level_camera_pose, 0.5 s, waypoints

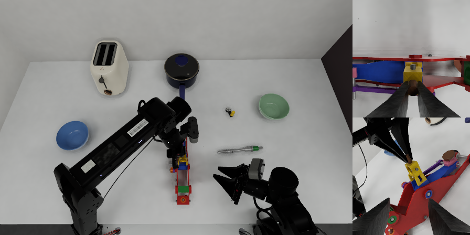R 130 651 122, -86 28 42, 50 58 64, 42. L 11 664 189, 32 92 -22, 3 -24 -97, 9. Camera 805, -1 90 44, 100 1 0
R532663281414528542550558564042 L503666297532592478503476403009

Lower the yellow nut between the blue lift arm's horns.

R532663281414528542550558564043 L501666297543588479503476403000
